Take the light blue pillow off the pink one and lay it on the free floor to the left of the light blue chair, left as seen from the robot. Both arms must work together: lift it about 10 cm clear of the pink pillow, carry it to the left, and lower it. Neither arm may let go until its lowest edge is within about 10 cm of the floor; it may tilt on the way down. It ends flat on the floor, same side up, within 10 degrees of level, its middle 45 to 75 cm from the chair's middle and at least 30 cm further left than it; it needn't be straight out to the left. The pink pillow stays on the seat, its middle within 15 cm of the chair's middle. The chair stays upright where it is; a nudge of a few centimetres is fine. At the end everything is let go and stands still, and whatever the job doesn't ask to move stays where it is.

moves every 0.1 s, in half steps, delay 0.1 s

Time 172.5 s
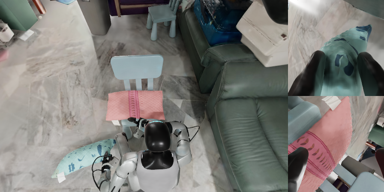C558 R479741349433559544438422510078e551732332 L432797309491544589550580466033e453740254

R511484519503506514500 L476528501491498510490
R507484514501504512500 L478528501489498509490
R505486512501504512500 L478530501489498511490
R505488510501504510500 L478528503489498509490
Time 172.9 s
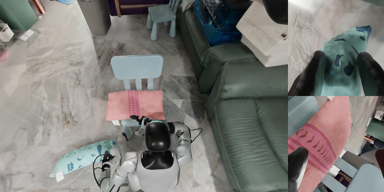C558 R482741352432556547442419511078e554733331 L430802311489548587546580461033e452743257

R502490506500502508500 L478530501489496509490
R498488504502500508500 L480526501491496510490
R496490500500500506500 L482524499491496510490
R496492500 L482524497491496510490
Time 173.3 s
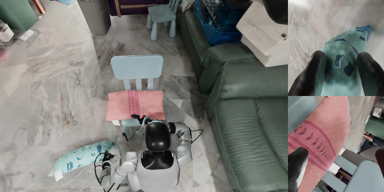C558 R482740353431554548443418511078e555733331 L428806312486551585543581459032e452745261

R496492500 L484526497488498507490
R496492500 L486524493488498505490
R496490500 L490526491486498505490
R496490500 L491530489484498505490
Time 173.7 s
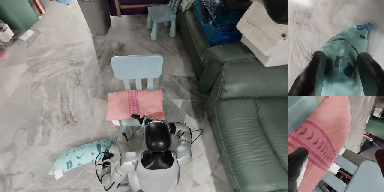C558 R482740353431554548443418511078e555733330 L427807314484550585540582459032e452746263

R494492500 L489532489484498505490
R496492500 L491534485482498505490
R496492500 L493534484482498503490
R494492500 L495534484482498503490
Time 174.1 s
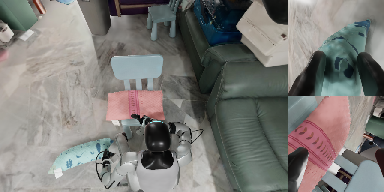C558 R482740353431554548443418511078e555733330 L426809315482550585538583459032e452747265

R494492498 L495536482482498503490
R494492498 L497534482480500503490
R494492500 L499532482482500501490
R494492500 L501532484482500499490
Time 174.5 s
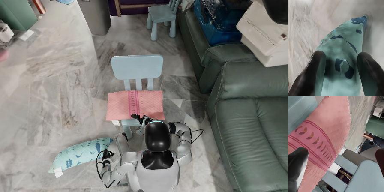C558 R482740353431555548443418512078e555733330 L425810316480552583536583457032e452748267

R494492498 L501530482484500499490
R494492498 L501528482484500499490
R494492500 L501524484486498499490
R494492498 L501522488488498499490
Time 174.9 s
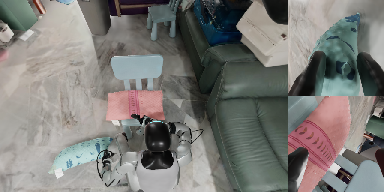C558 R482740353432555548443418512078e555733330 L425813315480554582536582454032e452749268

R494492498 L499522488488498499490
R494492498 L497520490488500499490
R494492498 L499518490488500499490
R494492498 L499518488488500499490
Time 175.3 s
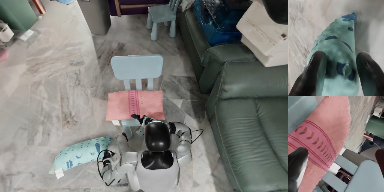C558 R482740353431554548443418512078e555733330 L425814316480556580535581453031e452749269

R496492500 L499518488490500501490
R498494502 L497520488488498501490
L499518490490498501490
L499516490490500499490
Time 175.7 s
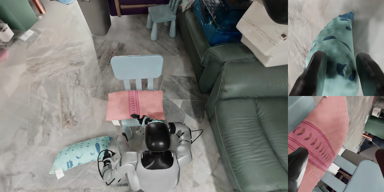C558 R482740353431553548445417512078e555733331 L425815315479557579535580452030e452750270

L497516488490500499490
L499512488492500500490
L499512488492500500490
L499510488492500500490
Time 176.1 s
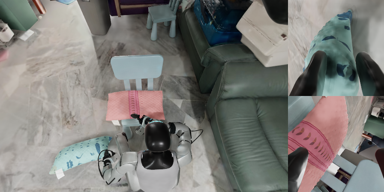C558 R482739353430553548445417511078e555733331 L425816316479557579534580452030e452750270

L499512488490500499490
L499510490492500498490
L499512486490500497490
L499510488492500498490
L499510490492500498490
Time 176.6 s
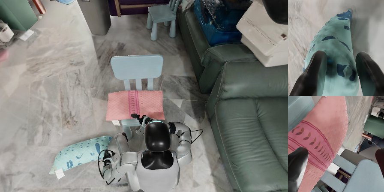C558 R482739353430553548445417511078e555733331 L425816316479557579534580451030e452750270

L497510488492498500490
L499510490492500500540
L499510490492500500540
L496504492496498500540
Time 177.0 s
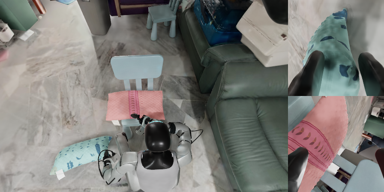C558 R482739353430553548445417511078e555733331 L425817314479561577534578447055e452750270

L496500496500498498522
L496498498500498498508
L496498498
L494496500
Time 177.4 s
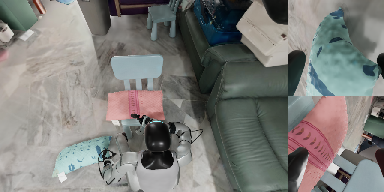C558 R482739353430553548445417511078e555733331 L425818314480561576534577447077e453750270

L492498500
L492498500
L502462470
L509426440
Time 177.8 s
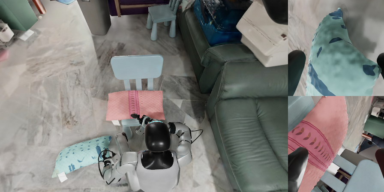C558 R482739353430553548445417511078e555733331 L426818311480563575535576445077e453747265

L509384454514494497500
L503366488525490491500
L494360506529486488500
L485356513531484486500
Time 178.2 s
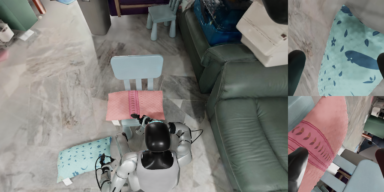C558 R482739353430553548445417511078e555733331 L427798301478559578539578452077e455735249

L485378521529488488500
L487404517523490489500
L489442513514494495500
L492468508506496496500
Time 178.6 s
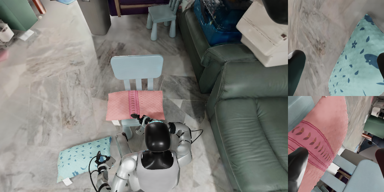C558 R482739353430553548445417511078e555733331 L425781303476550583546581465077e457727243

L492488502
L492492498
L492494496
L492494496
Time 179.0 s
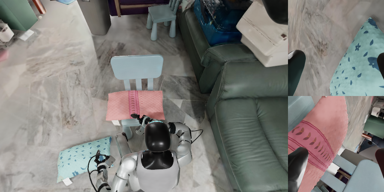C558 R482739353430553548445417511078e555733331 L426780304477549584547581465077e457726243

L492494496
L492496496
L492496496
L494496498
L494496498
L494496498
L494496498
L494498498
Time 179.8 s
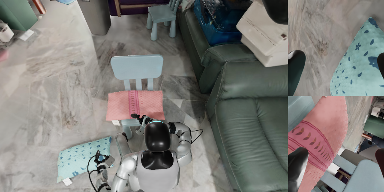C558 R482739353430553548445417511078e555733331 L425780304476549584547581465077e457726242

L496498498
hold
hold
hold
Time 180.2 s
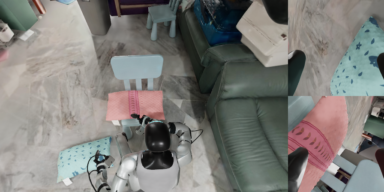C558 R482739353430553548445417511078e555733331 L425780304476549584547581466077e457726242

hold
hold
hold
hold
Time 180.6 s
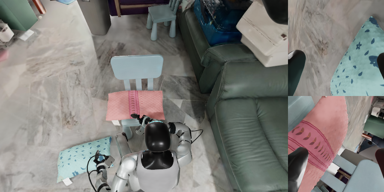C558 R482739353430553548445417511078e555733331 L425780304476549584547581466077e457726242

hold
hold
hold
hold
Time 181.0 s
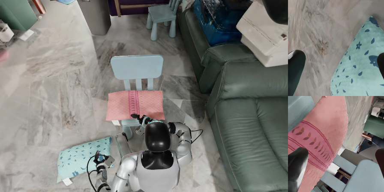C558 R482739353430553548445417511078e555733331 L424780304476549584547581466077e457726242

hold
hold
hold
hold
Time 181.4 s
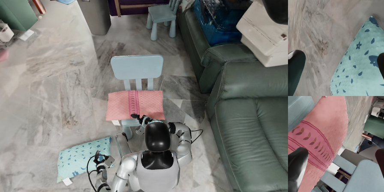C558 R482739353430553548445417511078e555733331 L424780304476549584547581466077e457726242

done
